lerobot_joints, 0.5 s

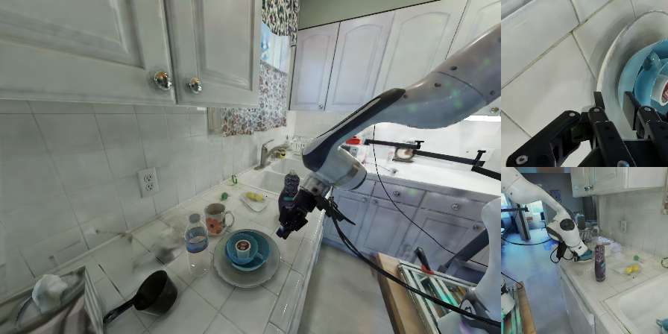R joints 6 0 -15 -144 67 144 -28, 511 -1 72, 37 49 -79, 48 63 61, 26. Camera 433 445 471, 40 -85 -34, -90 -43 3
{"j1.pos": 6.0, "j2.pos": 0.2, "j3.pos": -15.3, "j4.pos": -144.0, "j5.pos": 67.0, "j6.pos": 143.8, "j7.pos": -28.2, "grip.pos": 30}

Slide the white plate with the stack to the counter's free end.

{"j1.pos": 5.3, "j2.pos": 3.0, "j3.pos": -15.9, "j4.pos": -141.7, "j5.pos": 68.2, "j6.pos": 142.9, "j7.pos": -29.9, "grip.pos": 30}
